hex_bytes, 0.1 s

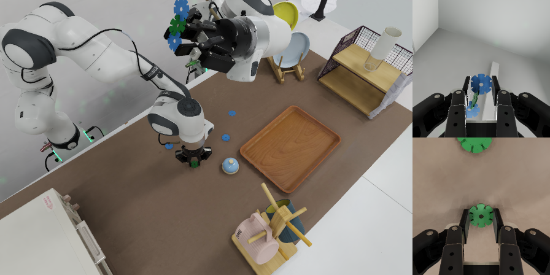R -52 944 507, 0 100 0, 99 0 13, 32. L -48 276 371, -66 -43 -61, 54 30 -79, 32. Camera 957, 0 83 55, 100 1 0

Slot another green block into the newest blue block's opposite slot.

7F27FD70E7C879578DFEC800800800800800800FF0
